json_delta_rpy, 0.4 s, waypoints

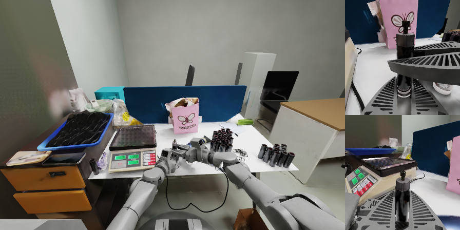R 431 17 85, 59 77 -24, 79 -61 0, 34. L 428 11 20, 86 -31 -41, -34 -94 0, 35. Base. Camera -240 27 658, 89 -1 -46, -1 -100 0

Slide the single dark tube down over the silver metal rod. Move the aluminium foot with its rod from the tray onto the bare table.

{"right": {"position": {"x": -0.4, "y": 0.1, "z": -2.4}, "rotation": {"roll": -0.4, "pitch": 0.1, "yaw": -0.1}, "grip": 0.17}, "left": {"position": {"x": -0.1, "y": -0.1, "z": -0.1}, "rotation": {"roll": 0.0, "pitch": -0.1, "yaw": 0.0}, "grip": 0.20}, "base": {"forward": -0.1, "left": 0.1, "turn_left": 0.0}}
